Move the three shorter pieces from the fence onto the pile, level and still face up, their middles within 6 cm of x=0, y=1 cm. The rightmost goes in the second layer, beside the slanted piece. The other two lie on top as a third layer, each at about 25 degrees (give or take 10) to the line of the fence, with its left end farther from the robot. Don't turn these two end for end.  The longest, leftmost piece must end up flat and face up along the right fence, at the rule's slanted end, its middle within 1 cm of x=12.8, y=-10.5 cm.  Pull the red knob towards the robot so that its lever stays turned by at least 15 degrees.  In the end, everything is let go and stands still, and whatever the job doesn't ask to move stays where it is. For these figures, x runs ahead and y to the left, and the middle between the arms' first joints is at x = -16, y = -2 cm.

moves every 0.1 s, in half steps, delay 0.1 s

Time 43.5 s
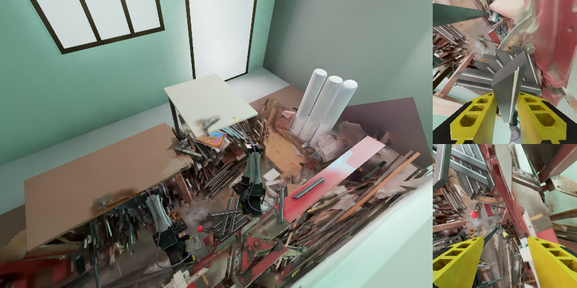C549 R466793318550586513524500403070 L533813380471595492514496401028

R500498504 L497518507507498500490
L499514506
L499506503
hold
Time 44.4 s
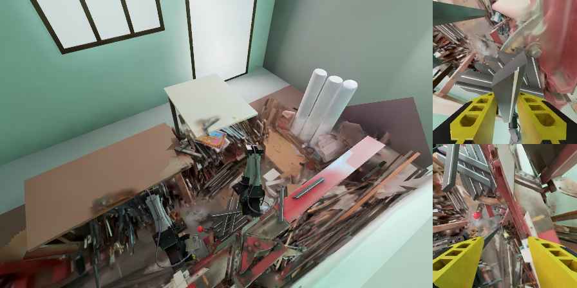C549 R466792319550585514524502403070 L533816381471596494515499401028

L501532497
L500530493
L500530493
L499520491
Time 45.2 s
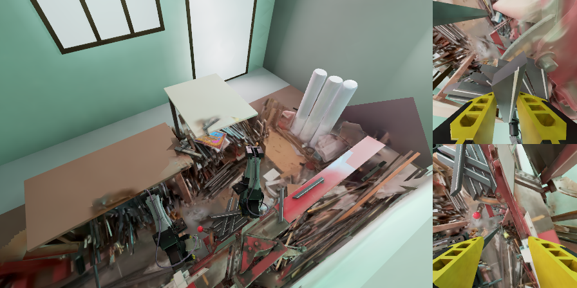C549 R466792319550585514524502403070 L533823381471596495515499401028

L501498497
hold
L501498497500500500515
L501498497500500500515
L501498497500500500514
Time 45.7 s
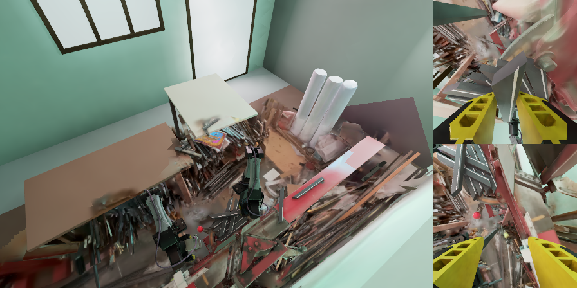C549 R466792319550585514524502403070 L533823381471596495515499401034

hold
hold
hold
L501480497
L501462497
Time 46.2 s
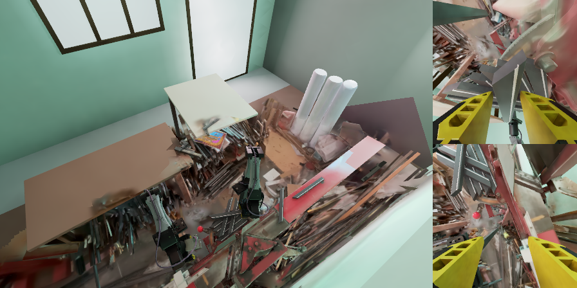C549 R466792319551585514524502403070 L533823381471596495515499401042

L504448502499504498500
L506442510500506496500
L536442532498526485500
L566442548496544472500
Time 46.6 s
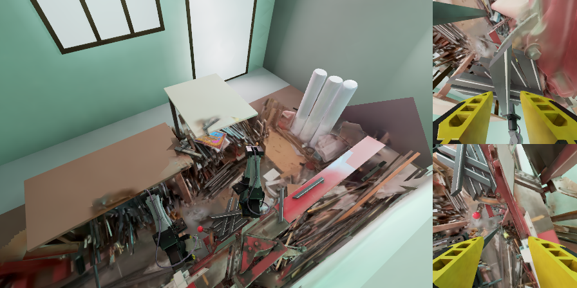C549 R466792319551585514524502403070 L533816379471595494513498401042

L605440569494568457500
L632436582493586443500
L645444584492602442511
L647454580494612445511
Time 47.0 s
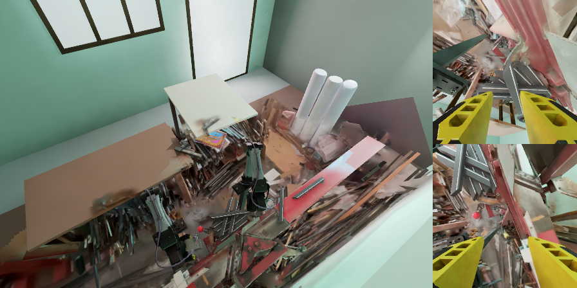C549 R466792319551585514524502403070 L547808387486599493485491402044

L644476563497622454506
L637492549499628465500
L631510531500638477500
L630520520498648482500
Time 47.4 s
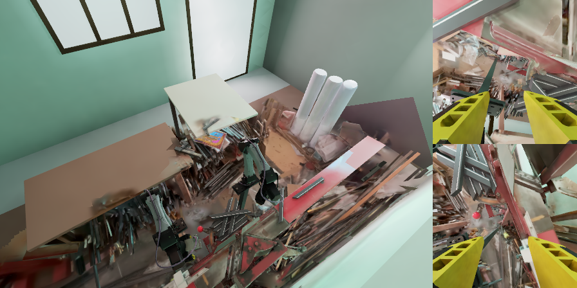C549 R466792319551585514524502403070 L569805398500600491440493420053

L633530509499656487500
L638532501495662489500
L633538494493654488500
L627544491491644489500
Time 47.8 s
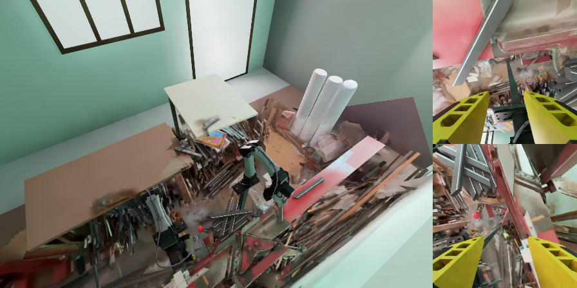C549 R466792319551585514524502403070 L589810403496600495407495464053

L607560490491622486500
L587568488494602483500
L565562487493578481500
L555562494496560482500
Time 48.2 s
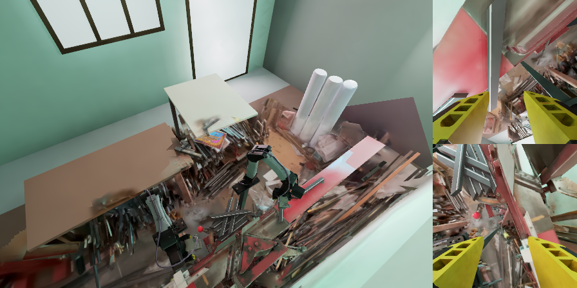C549 R466792319551585514524502403070 L606819402495600494402496517053

L538544500498538485500
L526526500498524489500
L517510501499514491500
L510506505501508494500
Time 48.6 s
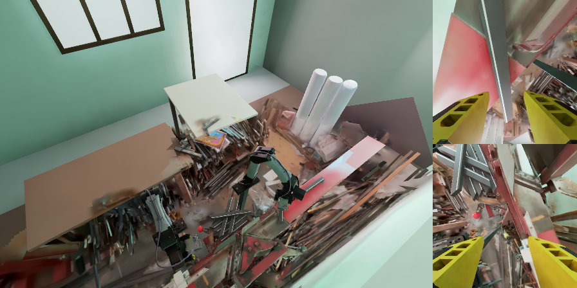C549 R466792319551585514524502403070 L612825401499600493407502536053

L507506507
L505506508
L503506508
L500506507
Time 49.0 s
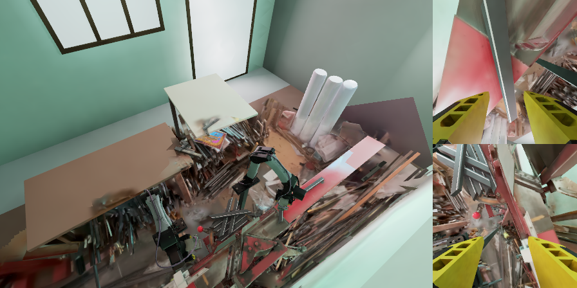C549 R466792319551585514524502403070 L613825401501600493408504538053

L498504504
hold
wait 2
L499512498498494501500
L499524498498488501500
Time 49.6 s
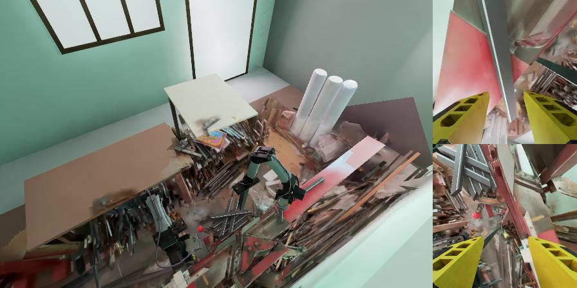C549 R466792319551585514524502403070 L613826401501600494408503538053

L501534497498484501500
L503536493498480501500
L508534490497480499500
L509532487496480498500
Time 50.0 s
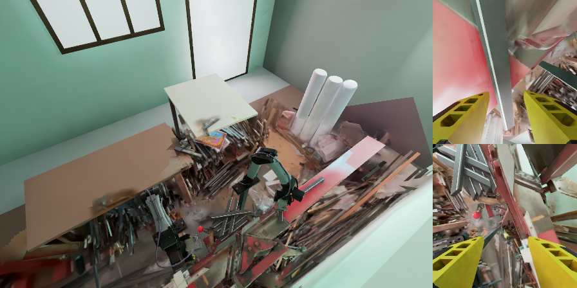C549 R466792319551585514524502403070 L612831402499600495406501533053

L507520489498484497500
L505508490498490497500
L505498490498494497500
L502498492
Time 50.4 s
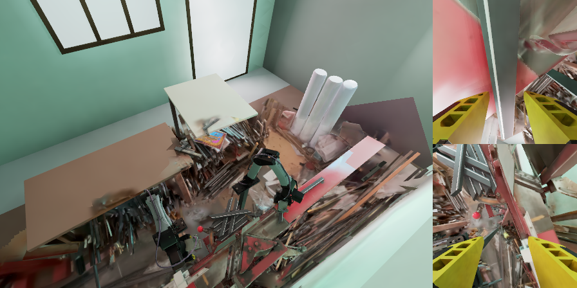C549 R466792319551585514524502403070 L613835402500600494404502527053

L500498493
L500498493
L500498496
hold
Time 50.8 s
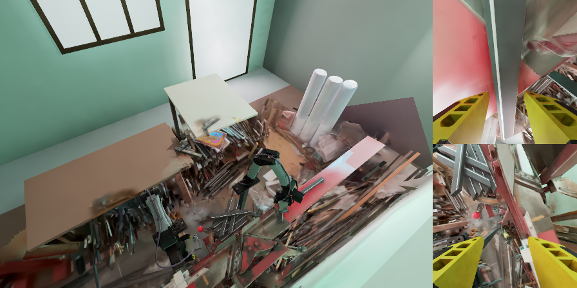C549 R466792319551585514524502403070 L613835402501600494403502526053

hold
hold
hold
hold
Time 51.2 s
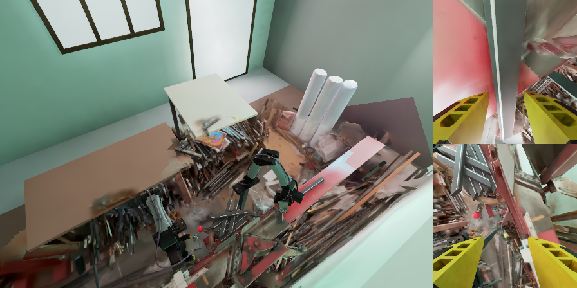C549 R466792319551585514524502403070 L613835401501600494403502525053

hold
L502498499500500500460
L502498499500500500460
L502498499500500500467
L502498499500500500474
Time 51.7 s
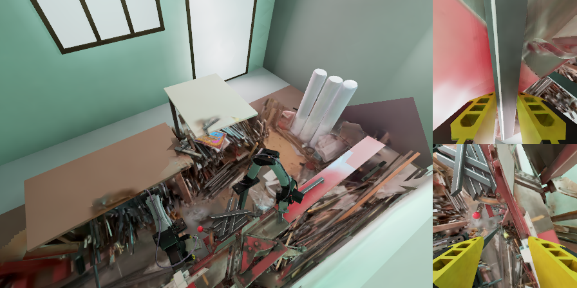C549 R466792319551585514524502403070 L613835401501600494403502525027

L502498499500500500474
L502498499500500500474
L502468499
L502440499
L500410500
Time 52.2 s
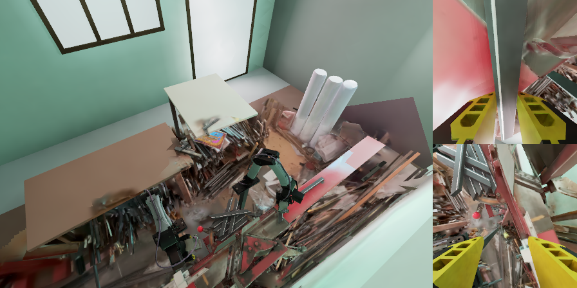C549 R466792319551585514524502403070 L613834401500600494403502525027

L494390501499504498490
L458402508500524500490
L421424514505544504490
L385448520511568507490
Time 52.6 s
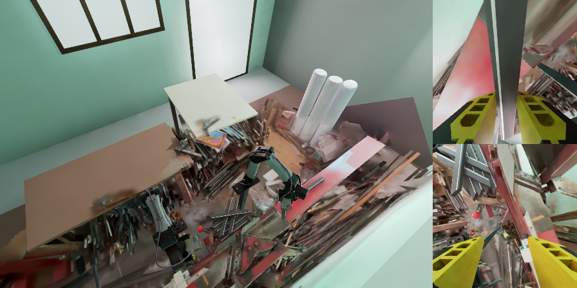C549 R466792319551585514524502403070 L613819399503600492405506529027

L371462524514582508490
L364472528514588508490
L367474529514588508490
L372476521513582506490
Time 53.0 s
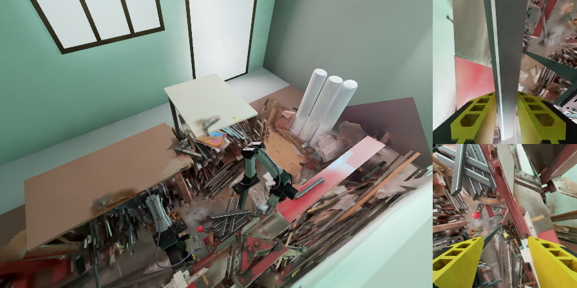C549 R466792319551585514524502403070 L596811398500600495424503565027

L375480515512574504490
L367488496512560504490
L364494479512548504490
L361500460509532504490
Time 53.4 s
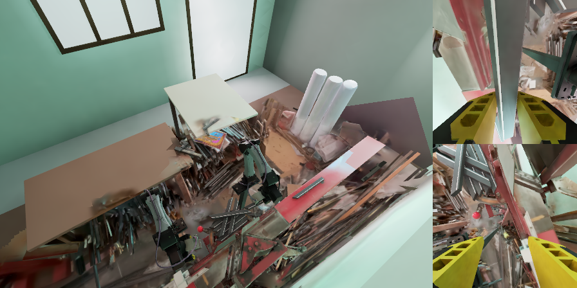C549 R466792319551585514524502403070 L575807394498600499458500591027

L367500442506516501490
L371496425500506500490
L370496417497502499490
L369496412496502500490
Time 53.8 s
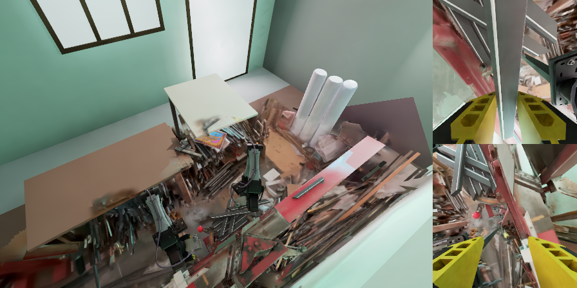C549 R466792319551585514524502403070 L552807384498600505478495597027

L368498410496504500490
L376502415496504500490
L385504421497504502490
L417522443
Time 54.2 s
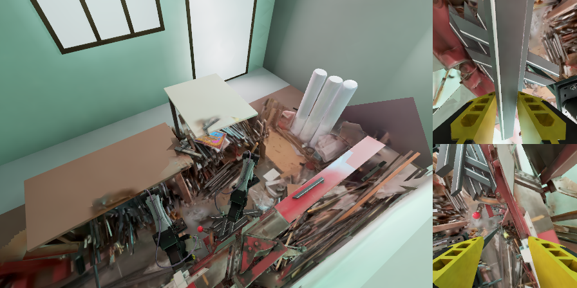C549 R466792319551585514524502403070 L529808369499600504486496599027

L445538461498500501490
L471554480
L478560481
L487544487
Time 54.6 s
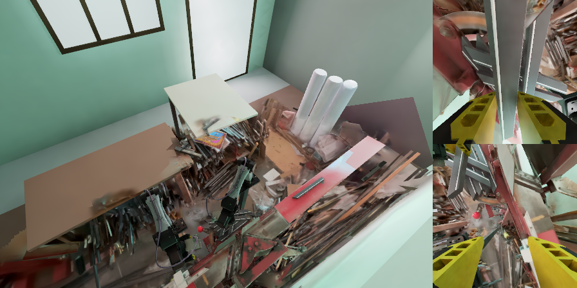C549 R466792319551585514524502403070 L519813363499600504488496599027

L496530493
L499516498
L500510500
L501510502
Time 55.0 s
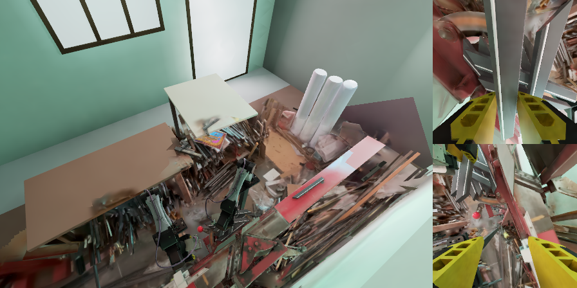C549 R466792319551585514524502403070 L518817361498600502487498599027

L502510503
L503510505
L502508503
L501506502
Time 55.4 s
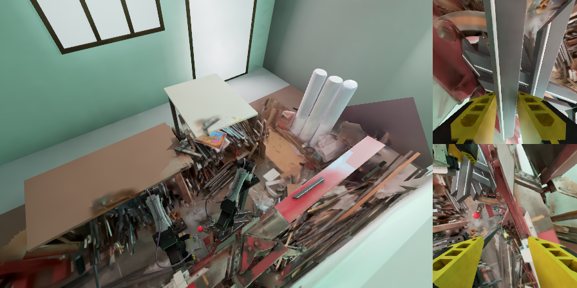C549 R466792319551585514524502403070 L518818361498600502487497599027

hold
hold
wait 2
L500510500
L500520500
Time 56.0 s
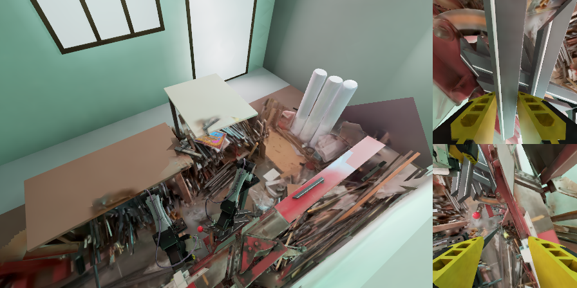C549 R466792319551585514524502403070 L519818361499600503487497599027

L501530502
L500534500
L498534497
L497532495
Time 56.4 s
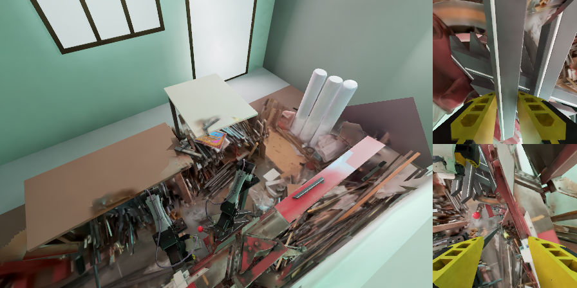C549 R466792319551585514524502403070 L519823362499600504487496599027

L497520495
L497510495
L497502495
L498502497
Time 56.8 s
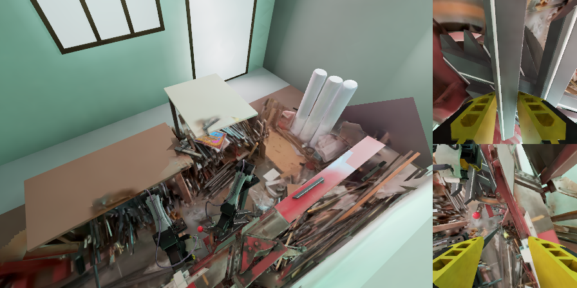C549 R466792319551585514524502403070 L519826362499600504487496599027

L498502497
L498502497
L498502497
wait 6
L499502498498500501516
L499502498498500501516
L499502498498500501514
L502496503
L503496508
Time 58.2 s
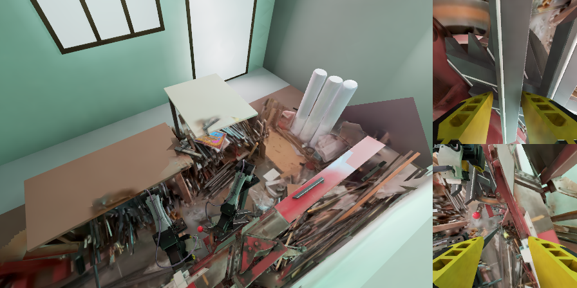C549 R466792319551585514524502403070 L518826361498600502487498599042

L504496507
L503478505
L503458505
L504442507502496499500
L508428505500494500500
L538420523498468504500
L568414545495446508500
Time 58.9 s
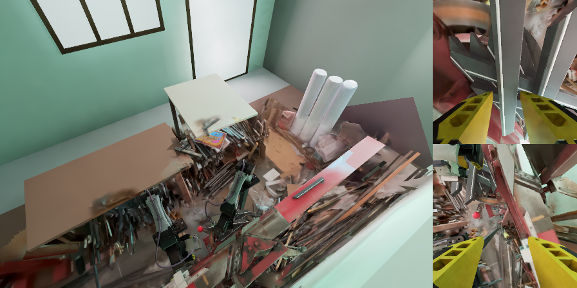C549 R466792319551585514524502403070 L519822362499600504485496599042

L603406566492420510500
L624406578493402511500
L634422581495392510511
L634438581497390511511
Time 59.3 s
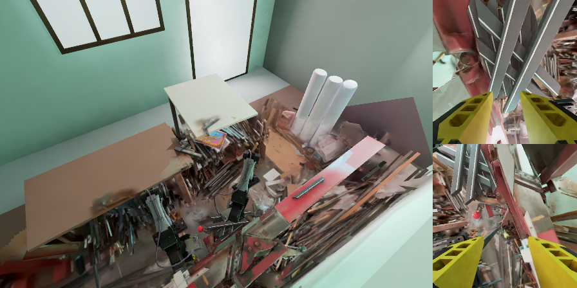C549 R466792319551585514525502403070 L534810372494600497449500586044

L644466582501388509506
L648484582503386505500
L653498579502386503500
L651502575502388503500
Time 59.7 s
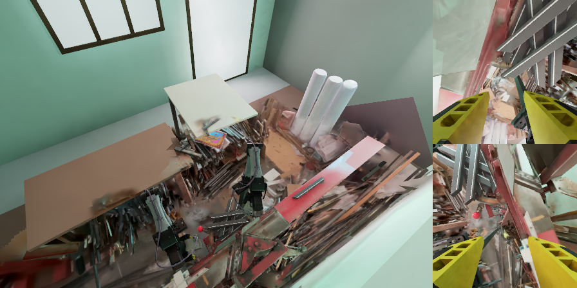C549 R466792319551585514525502403070 L558805386494599492409498541052

L653504571501392502500
L652504570498394501500
L651506568497396499500
L652508565499396498500
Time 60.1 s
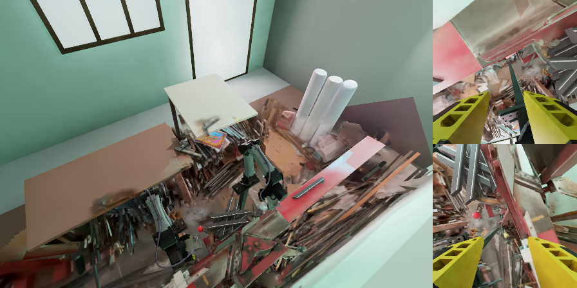C549 R466792319551585514525502403070 L582806399499600491402497479052

L655510559499396498500
L665502552497396495500
L675494549495394489500
L677492552497392488500
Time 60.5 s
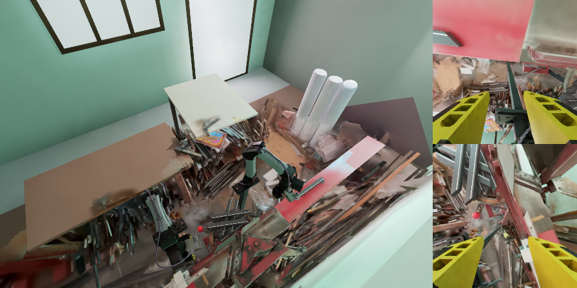C549 R466792319551585514525502403070 L603810410499600494430495429052

L675496558500390488500
L673498561501386490500
L658502559502396492500
L642506557501406494500
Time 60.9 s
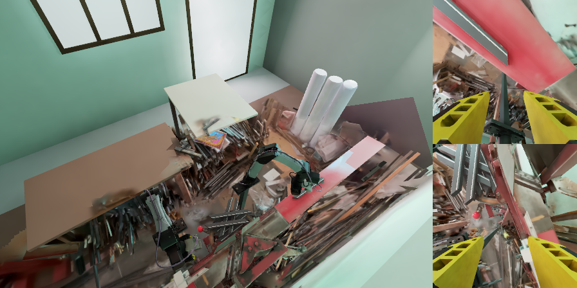C549 R466792319551585514525502403070 L629812416504600494479495402052

L616512550498422497500
L598518547497434499500
L581526543495444503500
L579530540493450504500
